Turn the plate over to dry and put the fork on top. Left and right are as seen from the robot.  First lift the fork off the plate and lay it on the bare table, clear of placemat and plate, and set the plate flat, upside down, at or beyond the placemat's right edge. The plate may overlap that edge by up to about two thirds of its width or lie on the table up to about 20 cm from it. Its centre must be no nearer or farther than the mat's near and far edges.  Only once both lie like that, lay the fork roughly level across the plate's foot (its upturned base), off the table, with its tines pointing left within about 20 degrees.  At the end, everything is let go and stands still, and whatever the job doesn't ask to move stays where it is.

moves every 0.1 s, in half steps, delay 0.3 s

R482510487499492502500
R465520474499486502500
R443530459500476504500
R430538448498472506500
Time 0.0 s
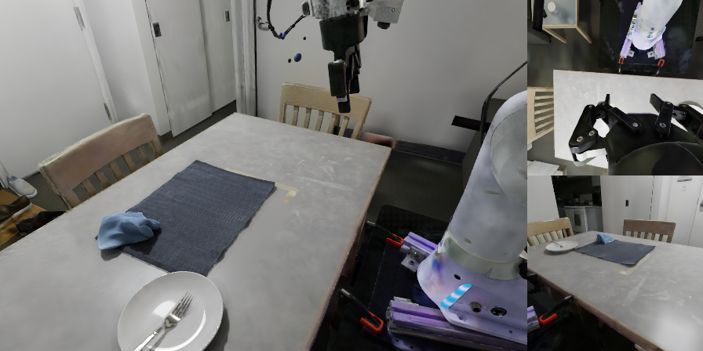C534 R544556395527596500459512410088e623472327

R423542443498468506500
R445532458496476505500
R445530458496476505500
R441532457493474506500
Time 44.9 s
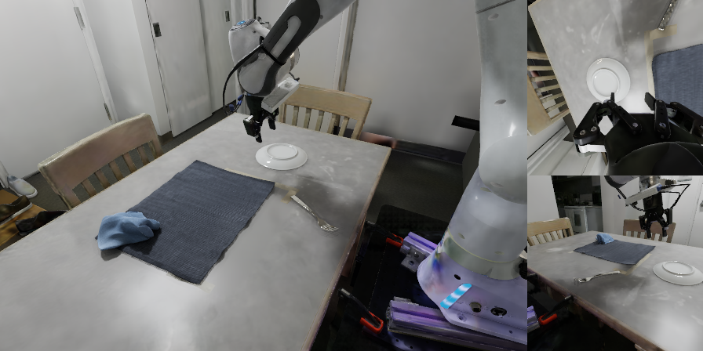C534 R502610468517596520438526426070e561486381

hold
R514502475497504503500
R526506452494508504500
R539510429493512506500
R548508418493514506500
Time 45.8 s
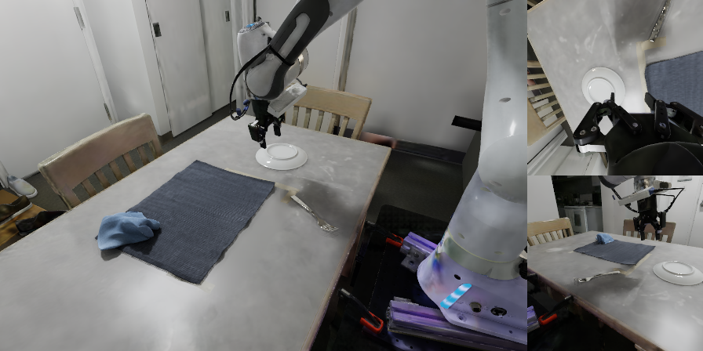C534 R506612459515598516435522427070e564482377

R551506410495520509500
R551506410495520509500
R550504412495520507500
R550504412497520507500
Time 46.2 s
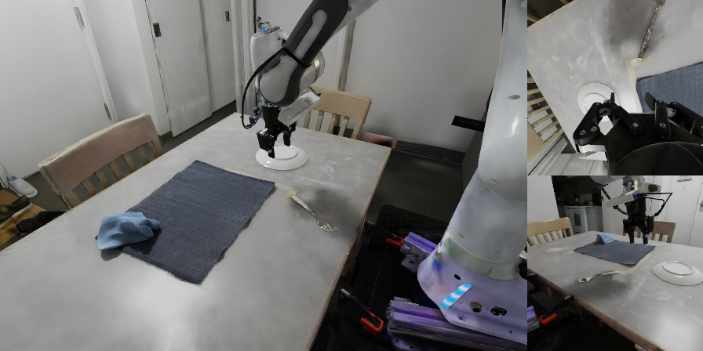C534 R513614446512599511431517430070e569477372

R548504411496520509500
R547504413496520509500
R547506413496520509500
R547508415496520509500
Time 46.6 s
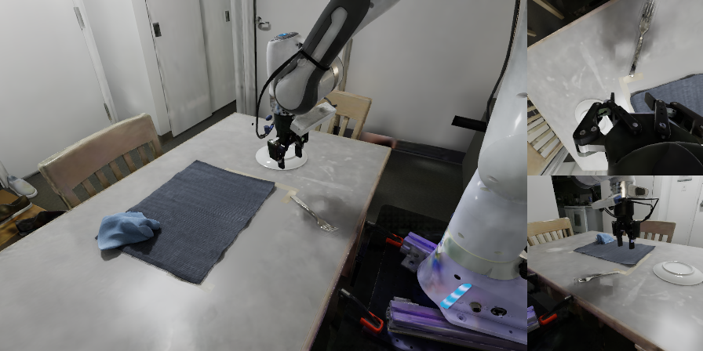C534 R520616433509599507425512434070e575473366

R545510421497518507500
R533506442498514506500
R524506453498514506500
R517508461498514506500
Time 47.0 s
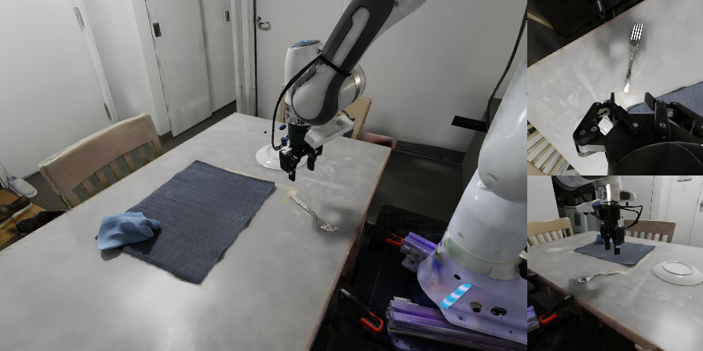C534 R527619421505600503421506439070e580470361

R515510467499512504500
R511510470499510504500
R507508475500508504500
R503504480501508503500
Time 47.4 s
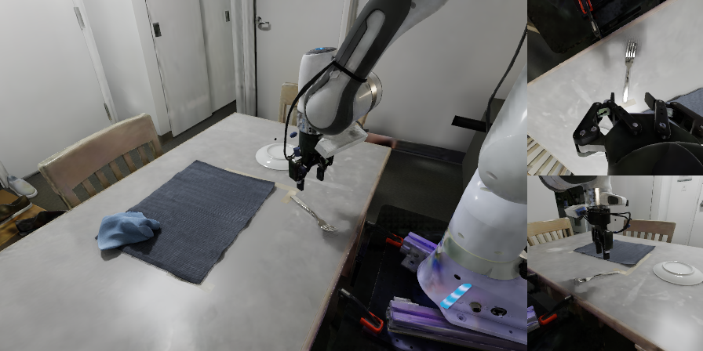C534 R532621413503600501418503443070e583469357

R503502482499506502500
R502500484499508502500
R499500485499508502500
R499502487501506503500
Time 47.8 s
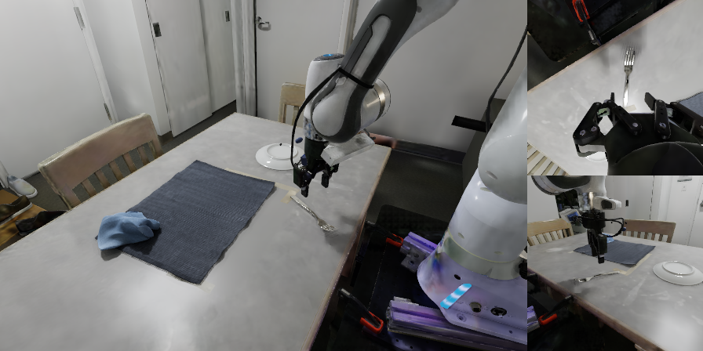C534 R534623409502600500416501445070e584469357

R495500490
R494498493
R491494496
R490494498
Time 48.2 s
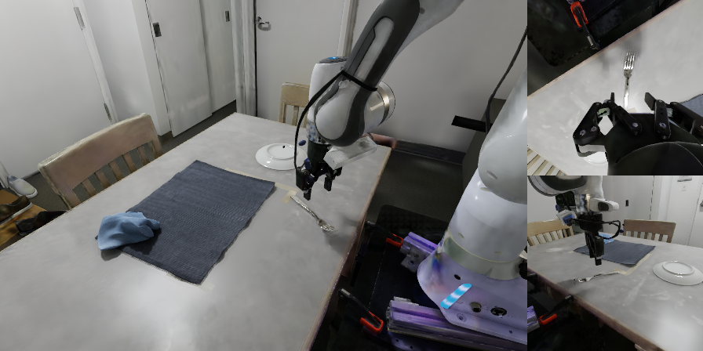C534 R536624407501600500415501447070e584469356

R490494498
R492496499
R496498500
hold
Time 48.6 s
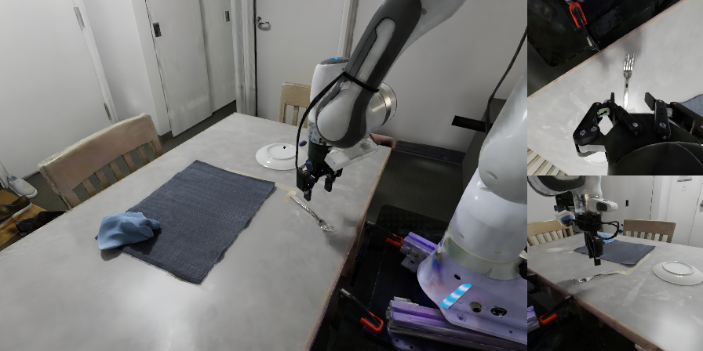C534 R536624406500600500415500447070e584469356

hold
hold
hold
R501524503498500499468
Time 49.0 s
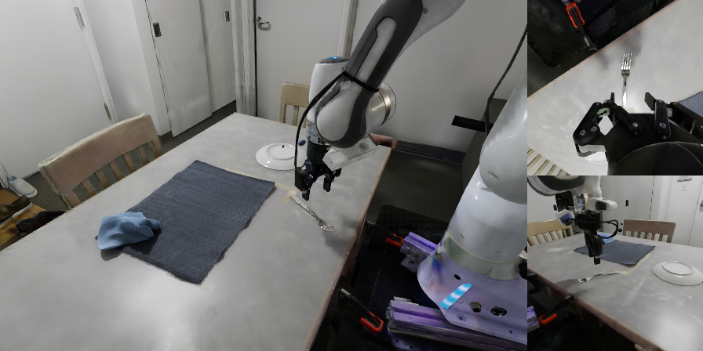C534 R535624406500600501415500448070e585468355

R500544504498500499468
R499546504498500499470
R499558504498498499480
R498560506500498500490
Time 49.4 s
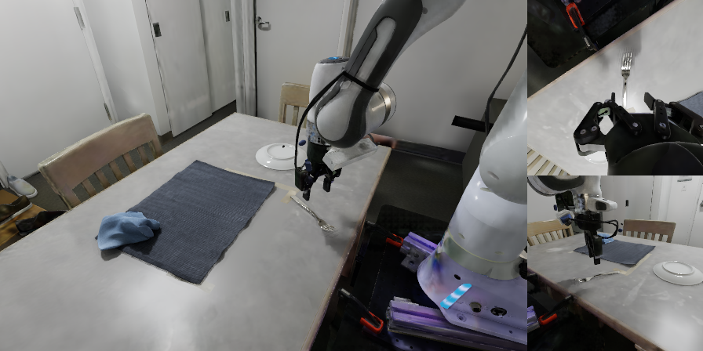C534 R535624406500600501414500449063e584469356

R495558507
R495554509
R495548509
R495542509
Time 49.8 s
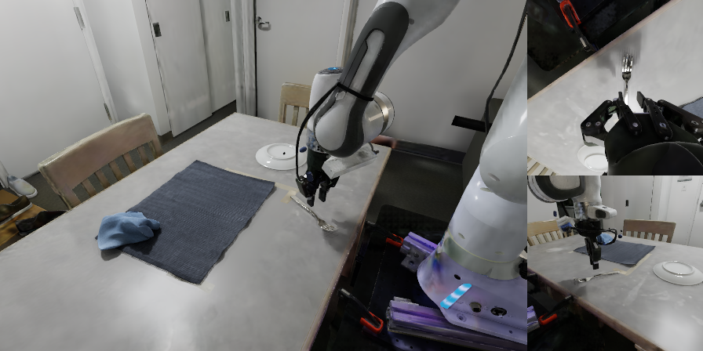C534 R535630405500600500413500450038e579470360

R495538507
R495536507
R495534507
R495532507
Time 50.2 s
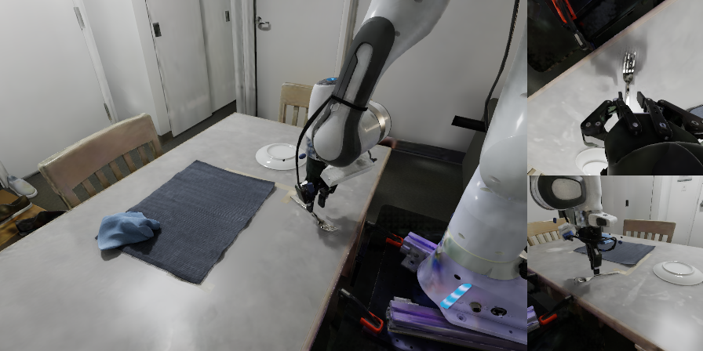C534 R535635406500600500413500450038e575473365

R496526505500494500500
R496522505500494500500
R496518505500494500500
R496514505500494500500
